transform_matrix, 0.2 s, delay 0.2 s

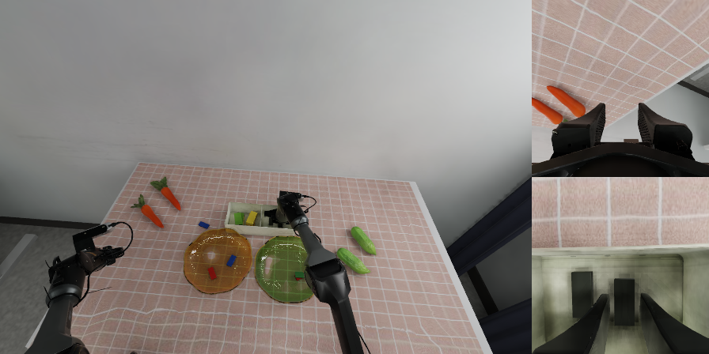R 540 -91 27, 30 5 -95, 0 -100 -5, 25. L 281 468 142, 50 28 -82, -50 86 -1, 36. Camera -41 -44 903, 68 3 -73, 7 -100 3
right matrix: 0.953 0.000 0.304 0.540 -0.014 -0.999 0.045 -0.091 0.304 -0.047 -0.952 0.027; gripper: 0.025
left matrix: -0.707 -0.503 0.497 0.281 -0.417 0.864 0.282 0.468 -0.572 -0.008 -0.821 0.142; gripper: 0.036

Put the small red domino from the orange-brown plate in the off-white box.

right matrix: 0.933 0.021 0.358 0.538 -0.006 -0.997 0.072 -0.090 0.359 -0.069 -0.931 0.078; gripper: 0.024
left matrix: -0.708 -0.503 0.496 0.281 -0.416 0.864 0.283 0.468 -0.571 -0.006 -0.821 0.142
